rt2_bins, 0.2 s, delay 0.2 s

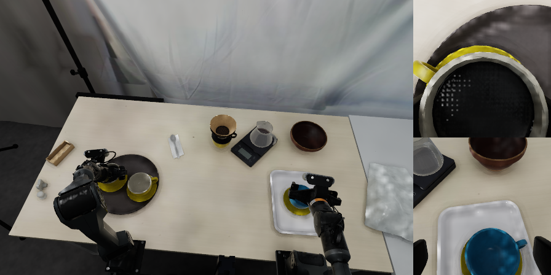R 238 -330 191, 73 -8 -68, -11 -99 0, 99. L 288 437 54, 41 8 -91, 21 -98 1, 91. Camera -137 15 1023, 56 3 -83, 8 -100 2

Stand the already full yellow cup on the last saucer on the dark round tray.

0 138 140 126 125 123 143 0 128 127 128 129 126 128 0
